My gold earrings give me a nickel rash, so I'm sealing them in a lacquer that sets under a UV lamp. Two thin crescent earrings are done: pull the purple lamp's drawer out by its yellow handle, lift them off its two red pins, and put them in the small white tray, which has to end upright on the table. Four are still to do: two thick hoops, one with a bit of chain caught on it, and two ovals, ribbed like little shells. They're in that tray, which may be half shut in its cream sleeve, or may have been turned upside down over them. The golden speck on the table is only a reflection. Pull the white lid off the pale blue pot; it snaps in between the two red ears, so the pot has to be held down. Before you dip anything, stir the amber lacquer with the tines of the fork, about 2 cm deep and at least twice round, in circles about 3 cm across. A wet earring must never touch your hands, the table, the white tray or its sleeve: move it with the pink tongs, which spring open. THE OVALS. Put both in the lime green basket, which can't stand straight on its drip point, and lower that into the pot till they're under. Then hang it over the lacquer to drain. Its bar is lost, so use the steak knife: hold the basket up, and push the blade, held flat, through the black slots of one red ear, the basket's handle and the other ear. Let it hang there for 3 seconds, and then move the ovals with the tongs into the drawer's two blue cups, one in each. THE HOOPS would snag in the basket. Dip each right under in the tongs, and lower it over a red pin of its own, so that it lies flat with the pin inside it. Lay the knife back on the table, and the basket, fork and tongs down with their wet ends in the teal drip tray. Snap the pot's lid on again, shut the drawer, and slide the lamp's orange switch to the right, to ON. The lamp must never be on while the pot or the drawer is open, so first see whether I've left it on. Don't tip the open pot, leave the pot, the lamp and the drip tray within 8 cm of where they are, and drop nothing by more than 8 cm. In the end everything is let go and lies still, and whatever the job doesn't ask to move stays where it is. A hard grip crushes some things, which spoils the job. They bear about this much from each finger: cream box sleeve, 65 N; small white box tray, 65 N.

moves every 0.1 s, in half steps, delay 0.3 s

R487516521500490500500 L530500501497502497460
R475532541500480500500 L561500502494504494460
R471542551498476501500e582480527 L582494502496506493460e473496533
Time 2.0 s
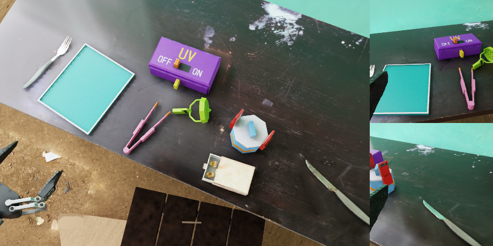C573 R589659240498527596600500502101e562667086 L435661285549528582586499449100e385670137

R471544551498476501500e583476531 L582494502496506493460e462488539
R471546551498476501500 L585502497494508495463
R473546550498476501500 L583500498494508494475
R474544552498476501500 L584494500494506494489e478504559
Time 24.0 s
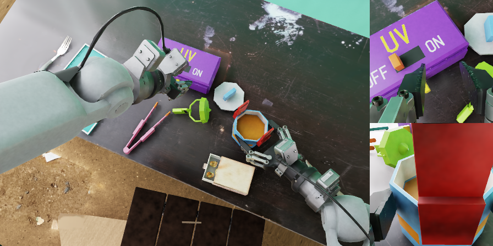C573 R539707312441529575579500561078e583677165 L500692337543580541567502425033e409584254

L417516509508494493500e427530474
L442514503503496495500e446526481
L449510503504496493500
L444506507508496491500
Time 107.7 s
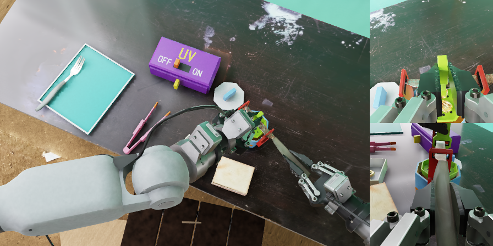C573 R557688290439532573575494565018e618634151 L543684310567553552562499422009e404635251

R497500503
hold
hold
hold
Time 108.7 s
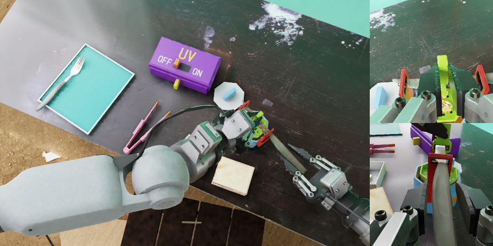C573 R555688292439531573575493565033e617635153 L543684310567553552562499422009e404635251

hold
L500500500500500500521
L500500500500500500521
L500500500500500500518
L500500500500500500506
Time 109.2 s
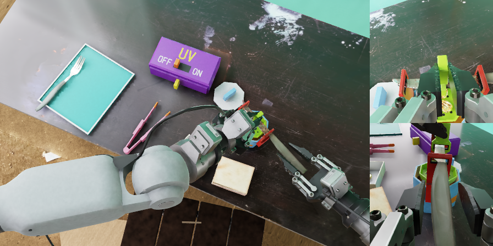C573 R556688292440531573575493565036e617635153 L543684310567553552562499422009e404635251

hold
hold
hold
L478498484500500500525
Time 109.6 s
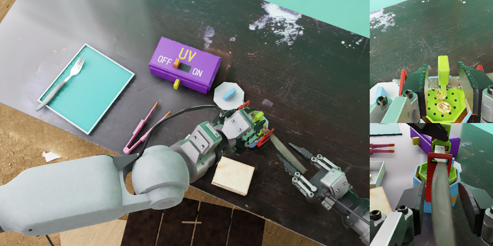C573 R556688292440531573575493565036e617635153 L543684310567553552562499422028e403635250

L457494469500500500525
L441498464500500500518
L441500466500500500505
L443504471
L467504481
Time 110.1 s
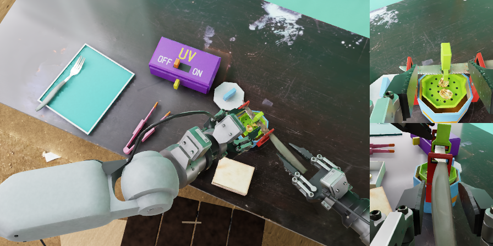C573 R556688292439531573575493565036e617635153 L537683307567553553562499422050e398634248

L474506483
L474504483
L469506487
L477504486
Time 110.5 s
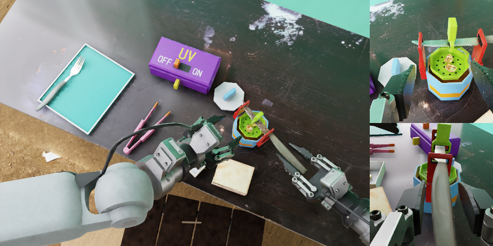C573 R556688292439531573575493565036e617635153 L528682303566553553563500422053e388632244

L482504489
L486506490
L487506491
L487504491
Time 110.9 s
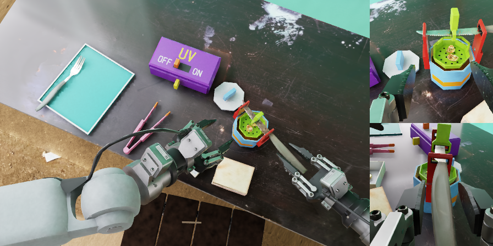C573 R556688292439531573575493565036e617635153 L523683301566553553563500422053e384631241

L487504491
L489504493
L494504494
L499504496
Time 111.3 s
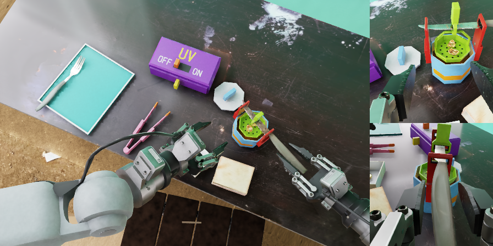C573 R556688292439531573575493565036e617635153 L520683300566553553563500422053e381630239

L501504498
L501504498
L501504498
L501504498
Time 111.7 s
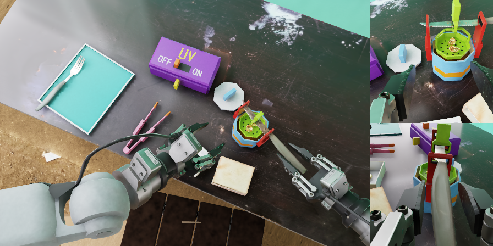C573 R556688292439531573575493565036e617635153 L519683299566553553563500422053e380630238

hold
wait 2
R499482502 L484510524496490501470
R497462503 L469522549495482504470
R495444506500502500500 L463526564494478506478
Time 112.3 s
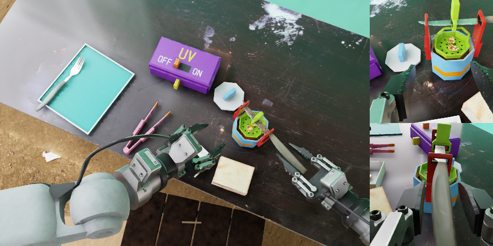C573 R556688292439531573575493565036e617635152 L519683299566553553562500422053e380630238

R499456504 L475516541495484504494
R483462520498502499471 L477514541497484503500
R472462538495502497471 L470520551495480504500
R458444548498502499480 L462524562495476504500
